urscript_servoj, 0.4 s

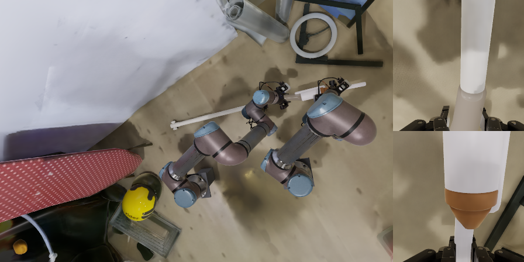R joints 43 -39 132 -208 -97 42, 419 -607 140, 19 -39 -90, 98 4 19, 20. L joints 30 -26 86 -173 -109 24, 428 -341 117, -10 -49 -86, 99 1 -12, 43. Camera 393 -252 1745, -3 31 -95, -20 -93 -30
servoj([0.7419, -0.6767, 2.3065, -3.6338, -1.6868, 0.7248]) # right
rq_move(196) # right
servoj([0.5317, -0.4474, 1.4936, -3.0165, -1.9068, 0.4259]) # left
rq_move(129) # left

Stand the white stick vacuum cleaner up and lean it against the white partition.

servoj([0.7624, -0.7518, 2.3208, -3.6071, -1.6891, 0.7323]) # right
rq_move(254) # right
servoj([0.5428, -0.4899, 1.5178, -3.0413, -1.8986, 0.4259]) # left
rq_move(246) # left
